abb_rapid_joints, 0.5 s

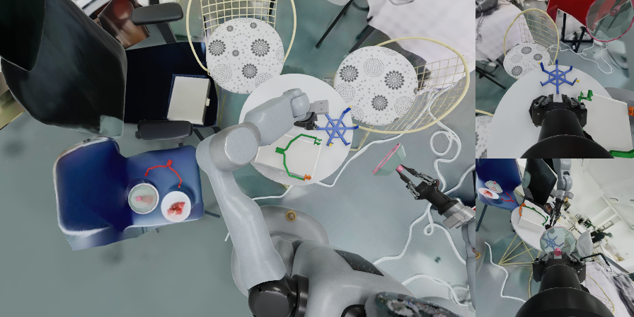R joints -95 31 55 121 9 4 -43, 415 -239 199, 61 61 -50, 75 -26 61, 24. L joints 135 60 -73 -80 -77 13 31, 555 62 85, 11 -49 -87, -98 -20 -1, 28. Camera 221 327 1141, 12 2 -99, 20 -98 0
T_ROB_R: MoveAbsJ [-94.8,31.1,55.5,120.7,9.5,3.9,-42.5], vmax, fine, tool0;
T_ROB_R: g_MoveTo 23.5;
T_ROB_L: MoveAbsJ [135.0,60.2,-73.1,-80.0,-76.9,13.4,30.7], vmax, fine, tool0;
T_ROB_L: g_MoveTo 28.3;

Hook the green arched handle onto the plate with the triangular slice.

T_ROB_R: g_MoveTo 0.0;
T_ROB_L: MoveAbsJ [126.1,49.2,-68.4,-86.1,-68.3,6.8,40.9], vmax, fine, tool0;
T_ROB_L: g_MoveTo 39.3;
